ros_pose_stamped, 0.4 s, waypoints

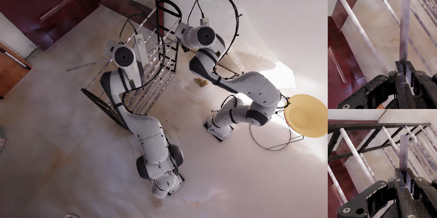R 483 -266 681, 58 -28 -77, -69 32 -64, 12. L 618 35 687, 58 -26 -77, -70 32 -64, 11. Camera 46 272 1456, 24 -22 -95, -68 -73 0
right_pose: {position: {x: 0.4826, y: -0.2664, z: 0.6813}, orientation: {x: -0.504, y: 0.793, z: -0.291, w: 0.181}}
right_gripper: {position: 0.0118}
left_pose: {position: {x: 0.6177, y: 0.0347, z: 0.6867}, orientation: {x: -0.508, y: 0.792, z: -0.282, w: 0.186}}
left_gripper: {position: 0.0113}

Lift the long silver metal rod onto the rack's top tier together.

right_pose: {position: {x: 0.4823, y: -0.2648, z: 0.6689}, orientation: {x: -0.506, y: 0.792, z: -0.289, w: 0.184}}
right_gripper: {position: 0.0000}
left_pose: {position: {x: 0.6183, y: 0.0313, z: 0.6762}, orientation: {x: -0.508, y: 0.792, z: -0.285, w: 0.184}}
left_gripper: {position: 0.0003}
